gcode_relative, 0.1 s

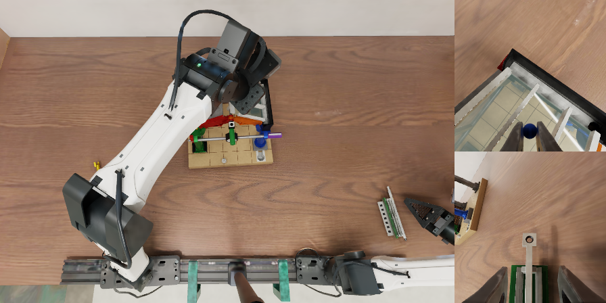R 172 -471 47, 71 59 -37, 8 -60 -80, 35. L 409 -28 229, 40 -41 -82, -76 -65 -5, 10. Camera 62 32 784, 33 -1 -94, 0 -100 0

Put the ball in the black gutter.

T1 G91 G1 X0.0 Y0.0 Z0.0 A0.0 B0.0 C0.0 S34.0
T2 G91 G1 X0.3 Y0.0 Z-2.6 A0.0 B0.0 C0.0 S8.6
